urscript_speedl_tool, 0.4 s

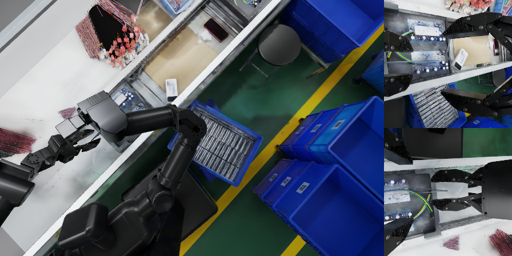R -380 811 74, -34 92 -21, -63 -6 77, 65. L -424 846 40, 47 77 44, 64 4 -76, 8. Camera 1828, 0 100 9, 100 0 0

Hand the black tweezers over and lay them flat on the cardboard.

speedl(in_tool([0.003, -0.002, 0.053, 0.01, 0.00, 0.00]), a=5) # right
rq_move(175) # right
speedl(in_tool([0.000, -0.001, -0.001, 0.00, 0.00, 0.00]), a=5) # left
rq_move(255) # left
